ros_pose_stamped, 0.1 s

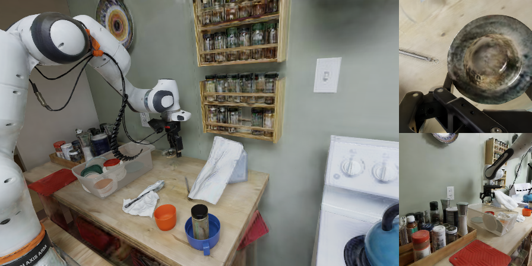R 607 -4 93, -2 0 -100, 53 85 -1, 84. Camera -64 -598 518, 78 52 -35, 53 -85 -8
pose: {position: {x: 0.6074, y: -0.0042, z: 0.0928}, orientation: {x: -0.277, y: -0.961, z: 0.003, w: 0.010}}
gripper: {position: 0.0837}

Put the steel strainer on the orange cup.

pose: {position: {x: 0.5286, y: -0.0536, z: 0.0967}, orientation: {x: -0.240, y: -0.971, z: 0.003, w: 0.001}}
gripper: {position: 0.0443}
